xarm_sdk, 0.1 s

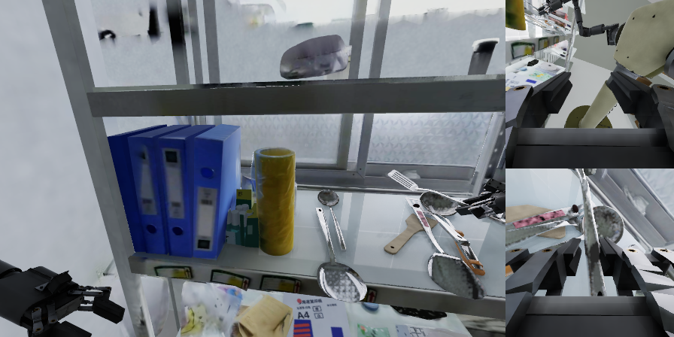R 697 -617 70, 75 11 -66, 47 -79 41, 25. L 363 269 37, -25 -95 -19, -92 17 36, 54. Base. Camera 106 1 403, 95 3 -32, 2 -100 -2
right.set_servo_cartesian([697.4, -616.8, 70.2, 148.3, -39.5, 52.1])
right.set_gripper_position(269)
left.set_servo_cartesian([363.4, 269.1, 36.6, 118.2, -65.9, -40.9])
left.set_gripper_position(596)
base.move(0.0, 0.0, 0.0)

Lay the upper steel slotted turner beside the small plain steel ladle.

right.set_servo_cartesian([699.2, -612.7, 73.0, 147.4, -39.3, 51.2])
right.set_gripper_position(0)
left.set_servo_cartesian([363.3, 269.2, 36.5, 118.2, -65.9, -40.9])
left.set_gripper_position(604)
